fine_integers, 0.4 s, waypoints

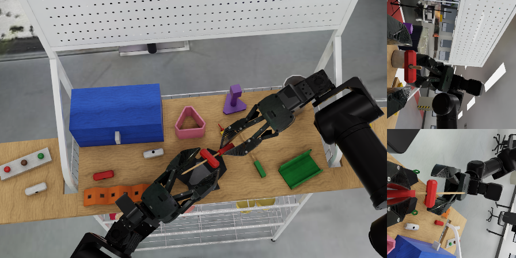R 503 -54 236, -33 82 -47, 87 46 19, 11. L 476 -7 243, 57 -80 19, -82 -56 10, 61. Camera 146 60 1100, 43 -5 -90, -11 -99 0
50318,-5398,23561,-10219,-19270,-8420,1111,47624,-737,24251,14785,-6651,16971,6111

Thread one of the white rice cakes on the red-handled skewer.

50318,-5398,23561,-10240,-19273,-8410,0,46526,1693,22947,15392,-6533,16827,6216
